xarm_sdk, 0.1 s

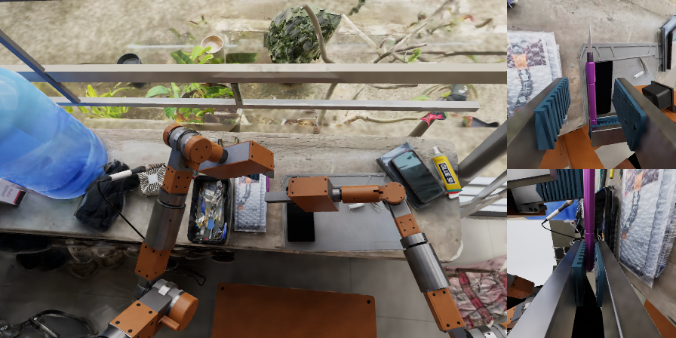R 502 78 122, 0 95 -31, 0 -31 -95, 7. L 558 102 139, 7 -49 -87, 1 -87 49, 37. Camera 304 33 870, 34 12 -93, 8 -99 -10
right.set_servo_cartesian([501.5, 78.1, 121.5, -108.2, -0.1, 0.1])
right.set_gripper_position(64)
left.set_servo_cartesian([558.5, 102.3, 138.9, 150.3, -3.0, 2.6])
left.set_gripper_position(353)

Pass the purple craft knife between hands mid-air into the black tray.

right.set_servo_cartesian([499.9, 78.2, 120.1, -108.2, 0.0, 0.2])
right.set_gripper_position(0)
left.set_servo_cartesian([556.1, 89.8, 115.4, 150.3, -2.6, 2.2])
left.set_gripper_position(349)
